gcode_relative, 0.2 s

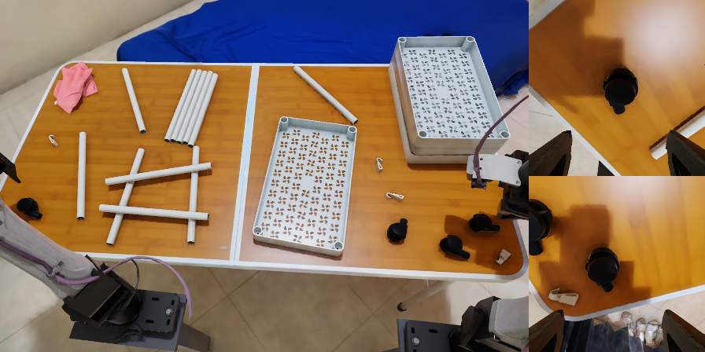R 258 -388 111, 4 2 -100, 97 -25 4, 64. L 191 622 103, 0 0 -100, 87 -49 0, 62. Camera -78 0 731, 49 10 -87, 11 -99 -5

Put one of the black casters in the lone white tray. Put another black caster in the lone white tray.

T1 G91 G1 X-0.5 Y-0.3 Z-3.8 A-0.4 B0.3 C1.3 S62.5
T2 G91 G1 X-0.2 Y-0.3 Z0.5 A0.0 B0.0 C0.0 S61.6
